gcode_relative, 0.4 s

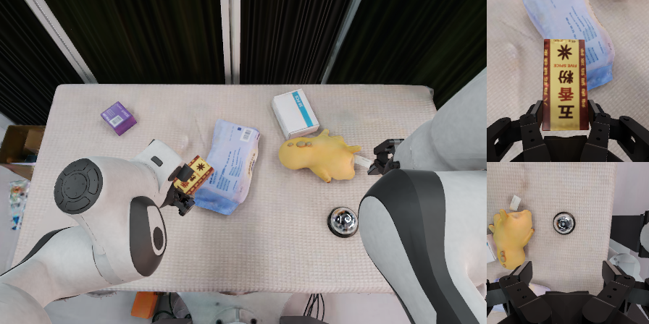R 332 -249 312, 1 -2 -100, -100 -3 -1, 85. L 396 126 150, 26 -20 -94, -66 -75 -2, 52. Camera 192 -3 845, 36 -2 -93, -1 -100 2

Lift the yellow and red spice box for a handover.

T1 G91 G1 X13.3 Y35.1 Z-22.5 A4.5 B-0.1 C-0.4 S84.9
T2 G91 G1 X5.3 Y-21.2 Z-3.5 A0.2 B0.1 C-11.9 S12.8
